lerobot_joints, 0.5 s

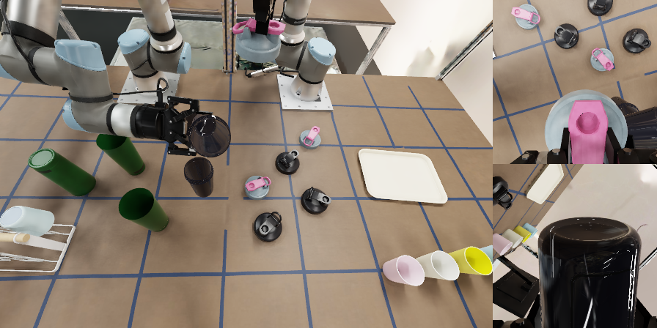R joints 82 -81 111 -58 -3 78, 497 -39 312, 10 99 -3, -65 9 76, 73. L joints -112 -95 -59 -115 90 -95, 408 70 512, 0 0 -100, 96 -29 1, 33. Camera 819 15 709, -50 7 -86, 2 100 6
{"right_j1.pos": 82.2, "right_j2.pos": -81.5, "right_j3.pos": 110.6, "right_j4.pos": -58.3, "right_j5.pos": -2.8, "right_j6.pos": 78.3, "right_grip.pos": 84, "left_j1.pos": -111.8, "left_j2.pos": -94.7, "left_j3.pos": -59.4, "left_j4.pos": -115.2, "left_j5.pos": 89.8, "left_j6.pos": -95.0, "left_grip.pos": 37}

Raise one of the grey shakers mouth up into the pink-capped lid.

{"right_j1.pos": 99.3, "right_j2.pos": -82.7, "right_j3.pos": 118.1, "right_j4.pos": -68.9, "right_j5.pos": 20.8, "right_j6.pos": 42.4, "right_grip.pos": 37, "left_j1.pos": -111.8, "left_j2.pos": -94.7, "left_j3.pos": -59.4, "left_j4.pos": -115.2, "left_j5.pos": 89.8, "left_j6.pos": -95.0, "left_grip.pos": 0}
